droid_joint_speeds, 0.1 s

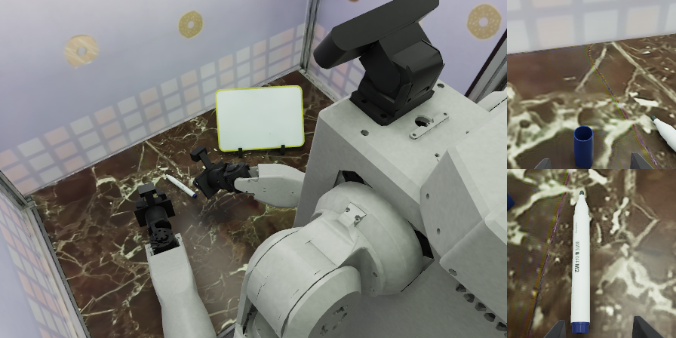R joints -9 -12 47 102 -48 -40 -47, 520 98 90, 70 23 -67, 25 -97 -7, 33. L joints -13 27 -10 -102 23 8 -1, 566 244 87, 94 -23 -25, -23 -97 0, 39. Camera -86 367 1030, 47 -37 -80, -59 -81 2

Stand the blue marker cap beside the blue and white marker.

[-0.01, -0.02, -0.02, 0.01, -0.02, -0.02, 0.02, 0.62, 0.00, 0.01, -0.02, 0.02, 0.02, -0.10, 0.09, 0.56]
